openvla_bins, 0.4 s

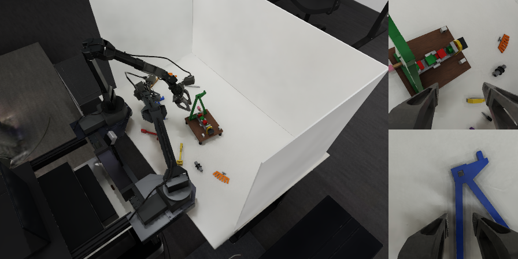R -256 -167 1569, 11 27 96, 96 24 -18, 29. L -28 -119 1346, 59 67 45, -10 61 -79, 54. Camera 1231, 0 -58 -81

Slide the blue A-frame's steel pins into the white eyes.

128 128 128 128 128 128 109 129 128 128 127 128 129 208
